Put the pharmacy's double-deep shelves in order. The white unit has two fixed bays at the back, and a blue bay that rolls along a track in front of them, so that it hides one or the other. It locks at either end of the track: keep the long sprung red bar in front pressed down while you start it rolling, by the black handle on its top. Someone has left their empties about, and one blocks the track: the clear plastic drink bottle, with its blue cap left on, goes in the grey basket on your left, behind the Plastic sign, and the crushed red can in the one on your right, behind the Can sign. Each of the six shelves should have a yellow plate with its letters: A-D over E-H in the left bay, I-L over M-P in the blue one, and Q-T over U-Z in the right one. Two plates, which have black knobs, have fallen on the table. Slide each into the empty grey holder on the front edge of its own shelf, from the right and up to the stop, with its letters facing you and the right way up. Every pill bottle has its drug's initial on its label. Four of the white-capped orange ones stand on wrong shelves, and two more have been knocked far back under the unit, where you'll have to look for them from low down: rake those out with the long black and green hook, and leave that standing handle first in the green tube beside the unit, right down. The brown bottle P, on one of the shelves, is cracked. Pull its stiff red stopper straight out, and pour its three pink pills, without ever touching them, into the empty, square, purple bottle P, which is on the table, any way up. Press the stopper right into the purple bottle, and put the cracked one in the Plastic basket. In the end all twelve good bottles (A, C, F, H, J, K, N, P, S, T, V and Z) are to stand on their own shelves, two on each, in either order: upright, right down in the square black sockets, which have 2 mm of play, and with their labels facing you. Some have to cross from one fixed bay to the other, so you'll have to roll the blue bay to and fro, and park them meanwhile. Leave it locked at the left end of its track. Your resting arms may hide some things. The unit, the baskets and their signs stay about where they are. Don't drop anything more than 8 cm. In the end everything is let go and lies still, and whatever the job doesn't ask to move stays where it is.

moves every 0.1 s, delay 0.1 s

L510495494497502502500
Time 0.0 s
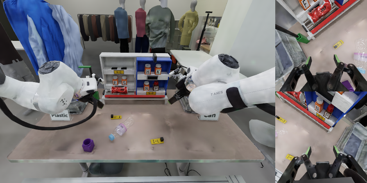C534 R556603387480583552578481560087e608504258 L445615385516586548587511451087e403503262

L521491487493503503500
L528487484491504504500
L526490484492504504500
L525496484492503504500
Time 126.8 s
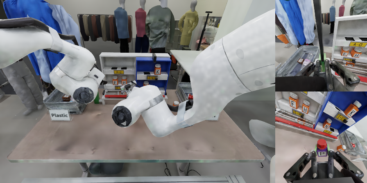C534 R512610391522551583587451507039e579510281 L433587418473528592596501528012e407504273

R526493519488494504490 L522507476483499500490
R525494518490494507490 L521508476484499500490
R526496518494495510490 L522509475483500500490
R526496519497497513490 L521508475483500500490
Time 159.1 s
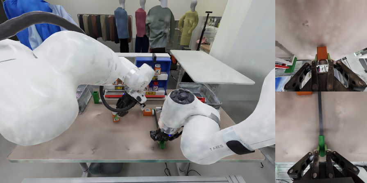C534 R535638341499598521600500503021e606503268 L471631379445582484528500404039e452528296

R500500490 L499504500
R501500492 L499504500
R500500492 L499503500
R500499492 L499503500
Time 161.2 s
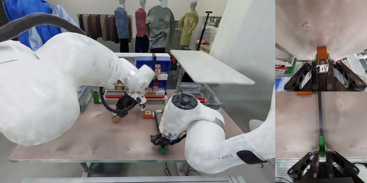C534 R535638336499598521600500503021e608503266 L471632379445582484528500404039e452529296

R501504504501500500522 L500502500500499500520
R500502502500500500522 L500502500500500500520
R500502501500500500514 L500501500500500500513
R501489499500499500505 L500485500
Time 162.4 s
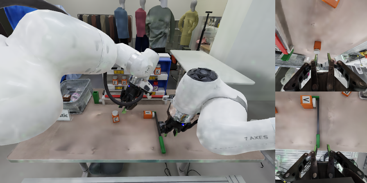C534 R542617339498598520599500510043e626507253 L484615375456588483551509415042e448524292

R523480508499496500500 L530495489505485496500
R526484511500496500500 L531498490505485496500
R527486512500496499500 L531498490505485496500
R529489512500496499500 L531499490504484496500
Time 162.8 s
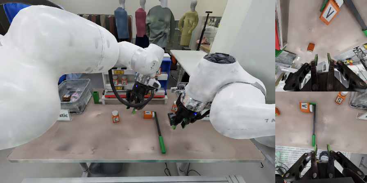C534 R552609343497598519599500516043e634510248 L496613371466592482570512429042e449524291

R530490512500496500500 L532500489504484496500
R531492513500496500500 L532501490503484496500
R531494512499496500500 L532502489503484496500
R530495512499496500500 L531503491502484496500
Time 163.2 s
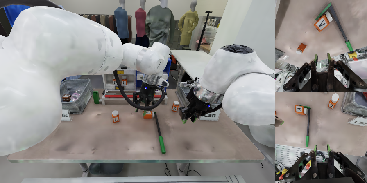C534 R564605348496598519598500522043e639513244 L510613366476595480586511449042e450524290

R530494513500496500500 L531504491502484496500
R531494512500496499500 L531506490501483496500
R530495512500496499500 L531508489500483496500
R530495513500497500500 L529514491500483497500
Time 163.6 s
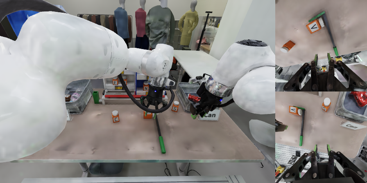C534 R576602353495598518596500527043e642515241 L523615362488597477596506473042e453526289

R530495513500497500500 L527518492500483497500
R519497507 L516512495500491498500
R515497506500498500500 L510510496499492498500
R516498507500497499500 L510510497499490498500
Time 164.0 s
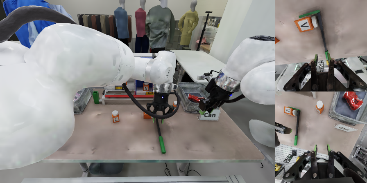C534 R586600357494598517595500531043e643517240 L532621359496597475600503492042e455528289

R521497508 L512515496499491498500
R513498505500499500500 L508511497500495499500
R508499503500498500500 L503502499
R509499504 L500497500
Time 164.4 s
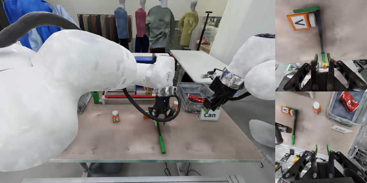C534 R592599359494598517594500534043e644517240 L536626358500597474600500502042e456529289

R511498504e497499499
R509499503500499499500
R508500503
R507500504
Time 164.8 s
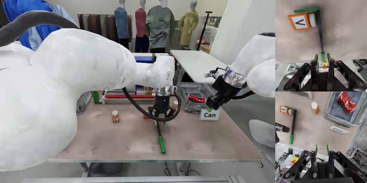C534 R595599361494598517594500535043e644517239 L535625358500597474600500503042e456529289

R508499504500499500500
R507500503
R504500501
R502501501
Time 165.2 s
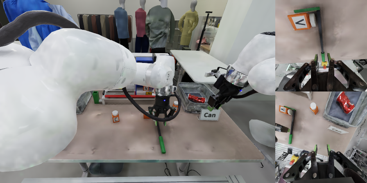C534 R597598362493598517593500536043e644517239 L535625358500597474600500503042e456529289

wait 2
L500510496
L500521493
L501526493
L502523495
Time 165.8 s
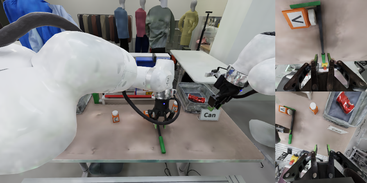C534 R597598362494598517593500536043e644517239 L535632356500597474600501503042e457529288

L502517496
L502516496
L501513498
L501509499
